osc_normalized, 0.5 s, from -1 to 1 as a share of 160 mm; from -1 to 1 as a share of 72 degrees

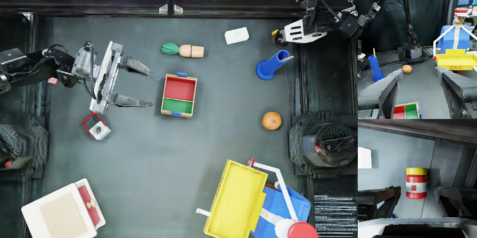R 339 -360 24, 19 30 -93, 24 -94 -26, 50. L 117 41 273, -27 -96 -1, -96 27 2, 49. Camera -7 3 835, 11 -4 -99, -1 -100 4

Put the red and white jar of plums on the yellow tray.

[0.000, -0.001, 0.004, 0.000, 0.001, -0.002, 0.38, 0.000, 0.000, 0.000, 0.000, 0.000, 0.000, -0.56]
